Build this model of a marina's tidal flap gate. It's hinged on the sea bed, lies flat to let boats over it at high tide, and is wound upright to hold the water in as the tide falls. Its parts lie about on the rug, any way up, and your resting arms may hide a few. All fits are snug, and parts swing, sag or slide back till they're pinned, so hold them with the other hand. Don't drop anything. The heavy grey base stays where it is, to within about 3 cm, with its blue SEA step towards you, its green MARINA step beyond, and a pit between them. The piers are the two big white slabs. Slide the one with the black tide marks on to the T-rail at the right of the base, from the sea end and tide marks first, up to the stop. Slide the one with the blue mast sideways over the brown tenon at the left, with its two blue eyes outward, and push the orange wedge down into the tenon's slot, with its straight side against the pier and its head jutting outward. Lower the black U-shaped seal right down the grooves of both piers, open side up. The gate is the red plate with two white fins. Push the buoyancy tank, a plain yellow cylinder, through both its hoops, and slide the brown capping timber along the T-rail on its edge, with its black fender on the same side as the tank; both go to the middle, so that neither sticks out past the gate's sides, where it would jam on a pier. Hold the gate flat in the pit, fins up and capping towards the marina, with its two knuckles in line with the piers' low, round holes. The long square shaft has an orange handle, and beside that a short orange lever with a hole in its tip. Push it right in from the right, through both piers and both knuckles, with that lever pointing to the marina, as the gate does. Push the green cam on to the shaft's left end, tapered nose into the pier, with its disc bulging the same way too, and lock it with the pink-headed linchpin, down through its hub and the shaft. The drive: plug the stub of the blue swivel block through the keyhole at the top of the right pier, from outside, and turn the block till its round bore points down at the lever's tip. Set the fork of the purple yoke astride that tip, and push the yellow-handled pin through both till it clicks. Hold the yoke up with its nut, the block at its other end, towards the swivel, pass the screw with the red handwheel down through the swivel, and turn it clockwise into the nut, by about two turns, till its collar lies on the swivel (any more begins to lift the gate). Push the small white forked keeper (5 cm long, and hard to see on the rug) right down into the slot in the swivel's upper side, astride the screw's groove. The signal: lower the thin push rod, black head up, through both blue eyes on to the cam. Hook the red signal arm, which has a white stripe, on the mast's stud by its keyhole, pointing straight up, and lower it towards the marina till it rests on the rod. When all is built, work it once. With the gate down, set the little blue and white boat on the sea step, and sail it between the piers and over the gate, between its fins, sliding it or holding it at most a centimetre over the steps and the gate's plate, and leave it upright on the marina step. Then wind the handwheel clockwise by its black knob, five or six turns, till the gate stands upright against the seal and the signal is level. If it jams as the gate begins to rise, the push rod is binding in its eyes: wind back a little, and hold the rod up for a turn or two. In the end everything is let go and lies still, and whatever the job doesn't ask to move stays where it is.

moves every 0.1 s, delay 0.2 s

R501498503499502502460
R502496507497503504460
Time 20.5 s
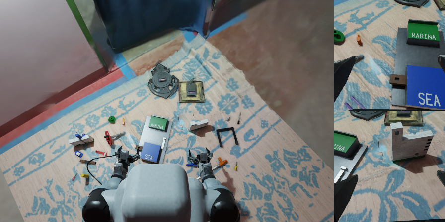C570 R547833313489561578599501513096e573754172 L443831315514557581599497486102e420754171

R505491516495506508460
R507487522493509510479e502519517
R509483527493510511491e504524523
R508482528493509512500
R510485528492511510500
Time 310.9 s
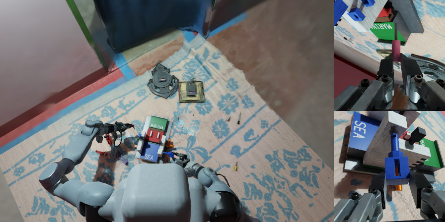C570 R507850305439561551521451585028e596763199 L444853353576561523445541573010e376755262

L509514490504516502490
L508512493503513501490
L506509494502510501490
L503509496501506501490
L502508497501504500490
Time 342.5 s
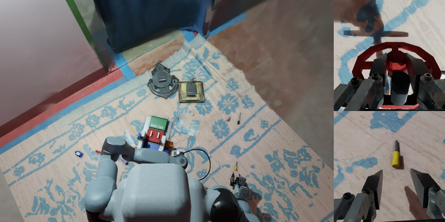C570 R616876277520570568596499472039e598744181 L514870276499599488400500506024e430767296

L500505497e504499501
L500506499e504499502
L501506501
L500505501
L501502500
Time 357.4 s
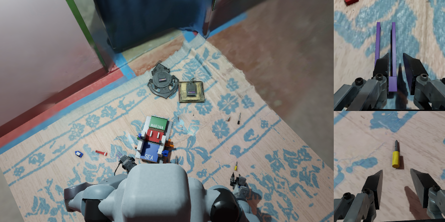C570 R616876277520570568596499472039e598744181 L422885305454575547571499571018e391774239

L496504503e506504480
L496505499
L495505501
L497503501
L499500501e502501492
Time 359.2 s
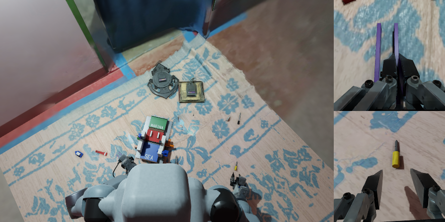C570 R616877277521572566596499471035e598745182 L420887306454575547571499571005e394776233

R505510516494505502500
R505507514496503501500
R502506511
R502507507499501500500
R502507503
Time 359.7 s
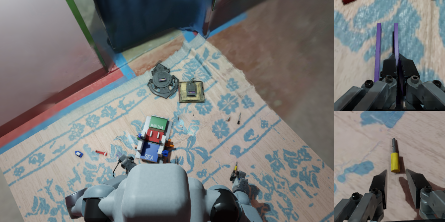C570 R618882283522578559594500465026e599749185 L420887306454575547571499571005e394776233

R501506503
R502507503
R501507504
R501505502
R500505501
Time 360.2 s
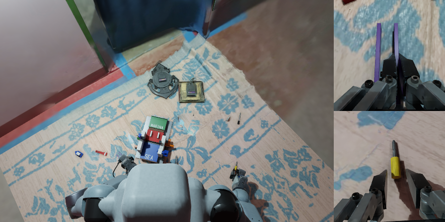C570 R619885285523578558593499464026e598752188 L420887307454575547571499571005e394776233

R500505501
R500503501
hold
R499501500500500501474
R499501500500500501474
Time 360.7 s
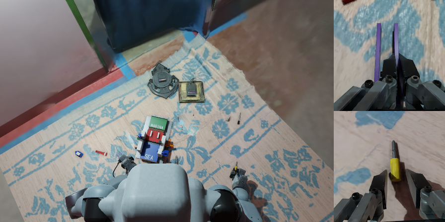C570 R619886286523578558593500464021e598753189 L420887307454575547571499571005e394776233

R501501500500500500485
R501501500500500500489
R501501500500500500489
R500500499500500500489
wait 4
R500495499
R500490499
R496483504500497500490 L500495500
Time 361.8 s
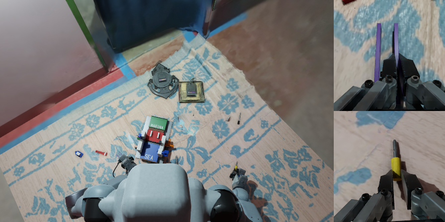C570 R619886285522578558593500464012e599752189 L420887307454575547571499571005e393776232

R491480509500494501490 L500489500e500499486
R480485515500489502490 L502479501498500497496e494494483
R471491518500485503490 L504472498496499495496
R478496512500490502490 L504478503499500496496
R479498513500490502490 L509477504497501493496
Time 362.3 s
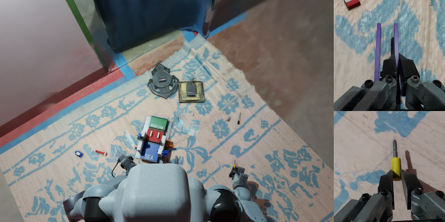C570 R611879290511579560598503479012e604747190 L420879307456577545570499571005e390773229

R471500515500485503490 L509472501492501489496
R477499515501488503490 L507471508495500491496e485487496
R478500514500488503490 L510470509495500491496e488488496
R471501515499485503490 L512470501491500488496
R478499515500488502490 L507471508495501490496
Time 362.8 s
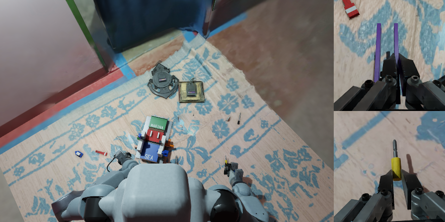C570 R597879296492580560600508502012e608747196 L424867306470589534570497571005e381765229

R477499514500488502490 L508470509495501490496
R472501514500485503490 L511468504492501487496
R478499515501488503490 L506470510495501491496
R480499514500488502490 L506470510496501491496
R474500514499485502490 L510467504493501487496
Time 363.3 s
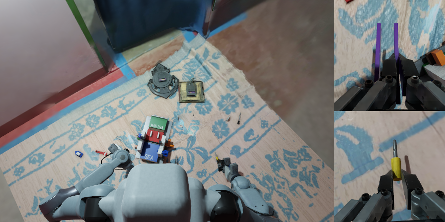C570 R584879302475579556596513525012e612749204 L428853308488597522570493571005e373757231

R477499515500488502490 L505468509496501490496
R478500515500489502490e499510515 L505469509496502491496
R473501513500486503490 L509467503493502488496
R477499515501488503490 L505469509496501490496
R478499516500488502490 L508473509497502491496e489482513
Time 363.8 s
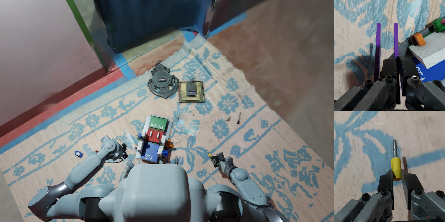C570 R571879308459578548587517546012e613753212 L432839309508599510569487571005e368750234

R472500516500485503490 L515474506496504490496e491484516
R477499516501488503490 L510480508498504494496
R480500515500489502490 L518492509500506497496
R475501513499486502490 L530498510502509498496
R476499516500488503490 L531500509502509498496e509513522
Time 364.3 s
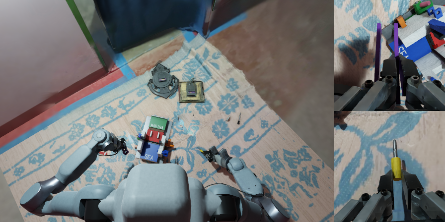C570 R559879313446576537574521564012e612759223 L438829312521598505572482567005e366746241

R480500515500490502490 L529502509502510499496e509509525
R480501513500489502490 L531505511503511500496
R476499515500488503490 L536506509503511500496
R486500511501492501490 L522504505502507500496
R486500511501492501490 L521504506502507500496e506501522
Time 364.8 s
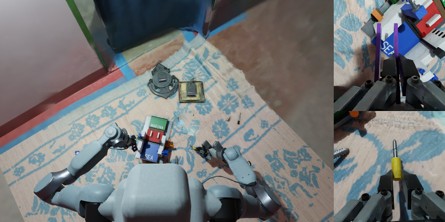C570 R545878321435573522555525579012e607765236 L456830318523597505583478551005e373755252

R481501509499489502490 L527505509503510501496e510502530
R475499516500488503490 L535505510504513501496
R487500512501493501490 L522503505502508501496
R488501510500493501490 L521503504501507501496
R482501509499489502490 L528505508502511502496e516501531
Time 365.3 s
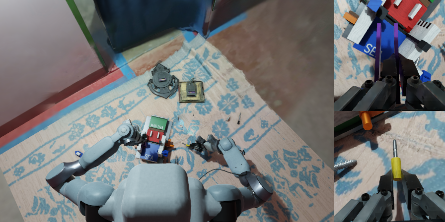C570 R536878325430571511540527587012e601769249 L468832321522597506591477536005e381760265

R475498516500489503490 L535505508503513501496e518499536
R480500514501492502490 L532504510503513503496
R484502510500494501490 L534504509503513503496
R486501507499494500490 L531503508503512502496e522498531
R490499507500497500490 L529504508502512503496e521492534
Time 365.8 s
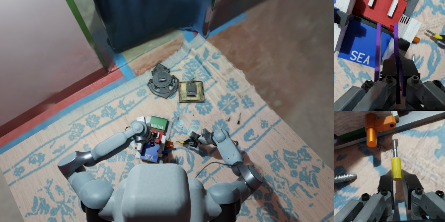C570 R526878329427568500526528592012e596772258 L484834325520598507597480515005e390762277

R494500505 L531504510503514504496
R497501501 L528503507502512503496
R498501501 L527504507502512504496e526489531
L530504509502514505496e531484536
L525502508502512504496
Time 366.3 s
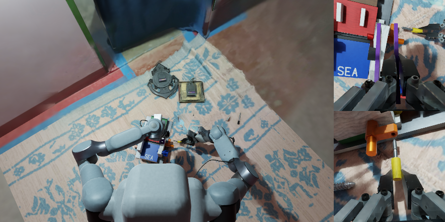C570 R522878330426568498523529593012e593773262 L499836329515599507599485493005e404761291

L518511503501509504496
L517520498500509505496e525489520
L508527490498506505496e518489517
L494531489498502505496
L490532486497500504496
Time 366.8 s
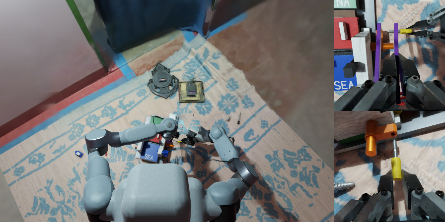C570 R522878331427568498523529593012e592773262 L510842329509599506596493474005e416757302

L492530483497500503496e505498503
L492527486497499503496e504494506
L490523490498500503496
L493519492498500502496
L496512493
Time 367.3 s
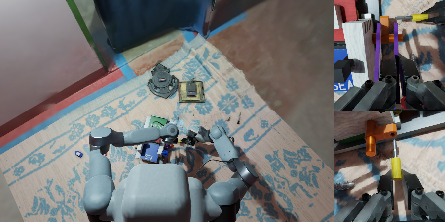C570 R522878331427568498523529593012e592773262 L504857323503600501597498475005e418756304

L498510496e503495505
L498510497499500501496e504494506
L496510499
L498509499
L499509498499499500496
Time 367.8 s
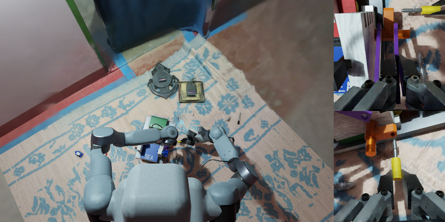C570 R522878331427568498523529593012e592773262 L503862321501600500597499475005e420755305

L499508497
L500507500e505497504
L501506502e506496505
L501503503
hold
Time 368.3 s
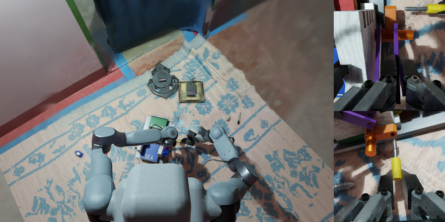C570 R522878331427568498523529593012e592773262 L502866322501600499597499476005e421756305

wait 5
L501501499
L502502498499500500496
L502502497
L502502498
L501501499
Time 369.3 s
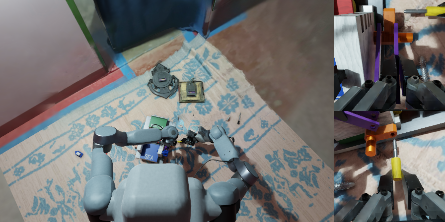C570 R522878331427568498523529593012e592773262 L503866321501600498597499476005e422755306

hold
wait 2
L500503501499500501496
L501505502
L501505504
L500504503
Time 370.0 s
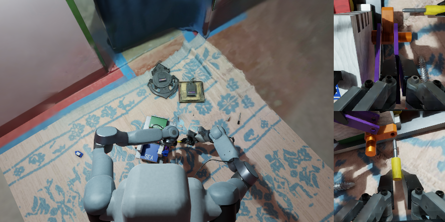C570 R522878331427568498523529593012e592773262 L504868321500600497597499476005e423756306

L500503503
L501503503
L501504504
L501505505
L501506505
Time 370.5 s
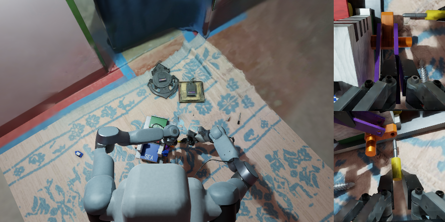C570 R522878331427568498523529593012e592773262 L504870323500600497597499476005e425756306

L501506505
L501506505
L501505505
L501505505e505496504
L500504504e504495504
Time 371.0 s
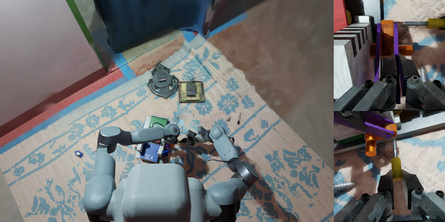C570 R522878331427568498523529593012e592773262 L505872325500600497597499476005e427756306

L500501503
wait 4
R499500499
R498500499
R497501499501500500490 L500500501499499500496
R497501498
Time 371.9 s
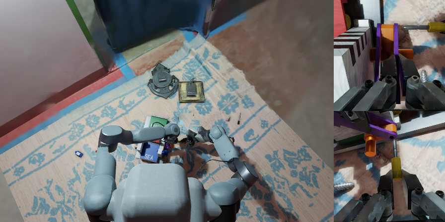C570 R522878331427568498524528593012e592773262 L505873326500600497597499476005e429756307

R498501497
R499500498
hold
hold
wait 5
R500501500500499499490
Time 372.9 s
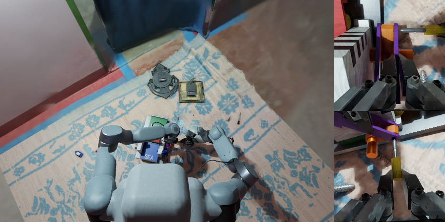C570 R521878330427568498523528593012e592773262 L505873326500600496597499477005e429756307

R499501500499499499490
R497500501
R497499501
R497500500
R496500501
R494500501
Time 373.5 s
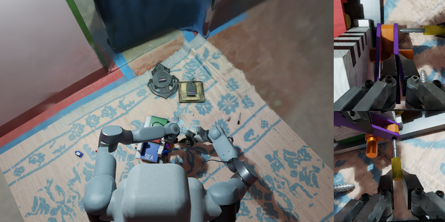C570 R521879330427569497523528593012e592773262 L505873326500600496597499477005e429756307

R494499502
R495499502
R494499502
R494500502
R494500502
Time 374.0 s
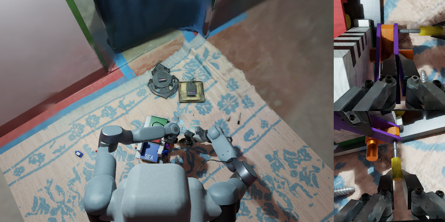C570 R519879331427568497523528593012e591774263 L505873326500600496597499477005e429756307

R493500502
R492500502
R490500502
R493500501
R494500501
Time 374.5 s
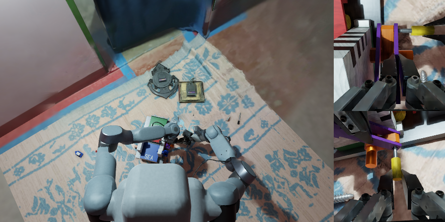C570 R516879331427568497523528593012e590774263 L505873326500600496597499477005e429756307

R494500501
R494500501
R494500501
R493500501
R491500502
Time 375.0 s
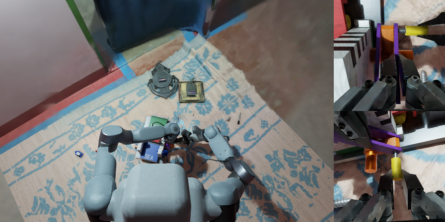C570 R515879332427569497523528593012e589774264 L505873326500600496597499477005e429756307

R500500500
hold
hold
hold
hold
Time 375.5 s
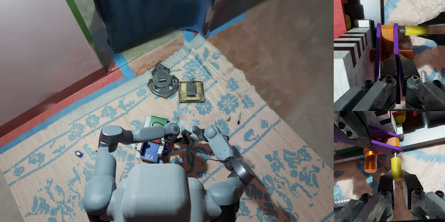C570 R515879332427569497523528593012e589774264 L505873326500600496597499477005e429756307

R499499500500500499490
hold
R497498500
R495498501
R494497501500500501490
R493497501
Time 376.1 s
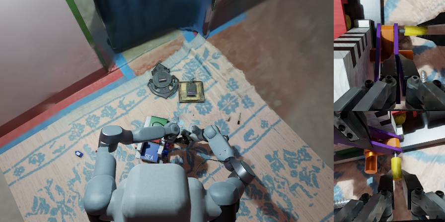C570 R514879332428570497524528593012e589774264 L505873326500600496597499477005e429756307

R494498501
R495499501
R496500501
R496500501
R496500501
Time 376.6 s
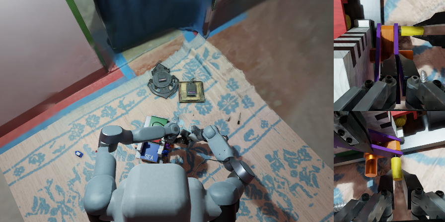C570 R513879332428569497523528593012e589775264 L505873326500600496597499477005e429756307

R496500501
R495500501
R494499501
R495499501
R495499501
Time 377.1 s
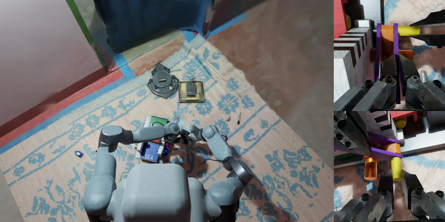C570 R512879332428569497524528593012e588775264 L505873326500600496597499477005e429756307

R495499501
R495499501
R495499501
R495499501
R495499501
R495499501
R495499501500500499514
R495499501500500499512
R495499501501499500509
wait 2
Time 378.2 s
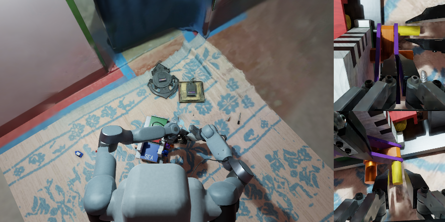C570 R510879333428569497524528593023e588775264 L505873326500600496597499477005e429756307

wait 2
R503496501
R507493500
R515486500
R520480500
R521478493499501503510
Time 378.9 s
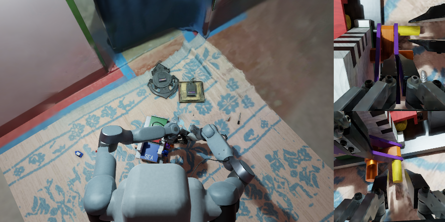C570 R514875332428570497523528593023e592773262 L505873326500600496597499477005e429756307

R518479485499501505510
R513486473499500505507
R508488467499500506500
R504490467499500506500
R505491467498499504500
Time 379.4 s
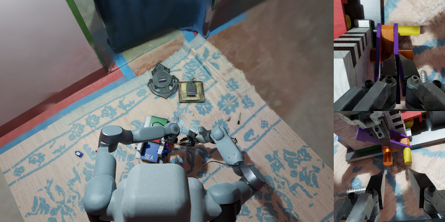C570 R521867324423564496522531593032e600769255 L505873326500600496597499477005e429756307

R505490467498498503500
R505490466499498502500
R505490465499497501500
R504489465498496501500
R504489467498496500500
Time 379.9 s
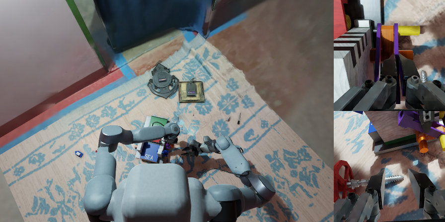C570 R525863306421560492517535592033e607765244 L505873326500600496597499477005e429756307

R503493481
R502494484499498499500
R503493482499497498500
R504494480499496497500
R502495484500497498500
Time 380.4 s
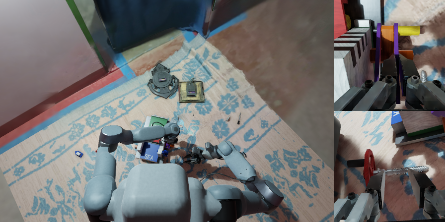C570 R527859293423562485512537592033e613759239 L505873326500600496597499477005e429756307

R501495486499497499500
R502497488
R501497492500498498500
R501498492
R501497492499498499500e501499495
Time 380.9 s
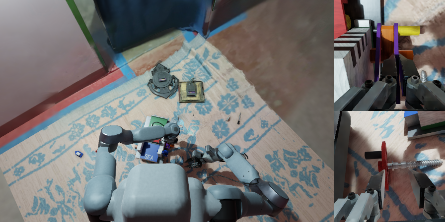C570 R528858288425564482510537592033e616756237 L505873326500600496597499477005e429756307

R502498491499498498500
R501497494
R500497496500499499500
R501499498
hold
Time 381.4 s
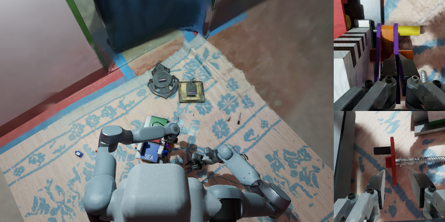C570 R529857284427565480508538592033e616755235 L505873326500600496597499477005e429756307

hold
hold
R497503499500500500487
R493507498500500500487
R487512496500500501491
R487513495
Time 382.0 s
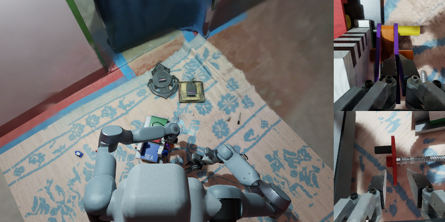C570 R527858284427566479508538592022e616756235 L505873326500600496597499477005e429756307

R490511496
R492509498
R493508498
R494505498
R495504499
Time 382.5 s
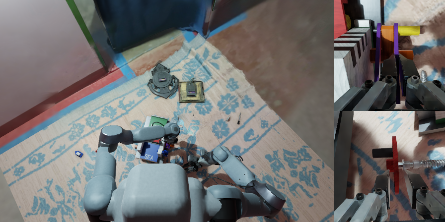C570 R522863282427565479507538592020e612760235 L505873326500600496597499477005e429756307

R495505499
R494506498
R496504499
R497503499
R497504500
